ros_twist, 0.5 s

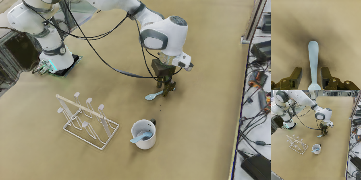R 643 -15 19, -15 -14 -98, 73 -68 -2, 39. Camera 860 -600 750, -35 56 -75, 91 41 -12

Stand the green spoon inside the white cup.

twist: {linear: {x: 0.000, y: 0.000, z: 0.000}, angular: {x: 0.00, y: 0.00, z: 0.00}}
gripper: {position: 0.040}
